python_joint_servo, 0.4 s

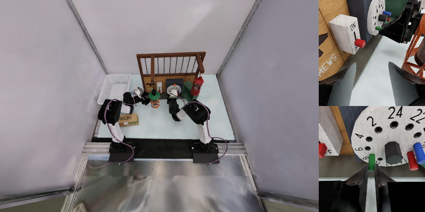R joints 41 120 46 71 39 2, 434 -64 97, 100 4 -4, 4 -100 -1, 10. L joints -9 108 39 69 54 1, 391 106 141, 45 -89 1, -89 -45 -1, 60. Camera -180 7 961, 50 2 -86, 1 -100 -2
right.servo_j([0.722, 2.094, 0.810, 1.238, 0.675, 0.041])
right.gripper.move(0.010)
left.servo_j([-0.164, 1.886, 0.678, 1.202, 0.949, 0.016])
left.gripper.move(0.060)

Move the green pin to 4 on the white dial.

right.servo_j([0.746, 2.067, 0.747, 1.284, 0.699, 0.035])
right.gripper.move(0.000)
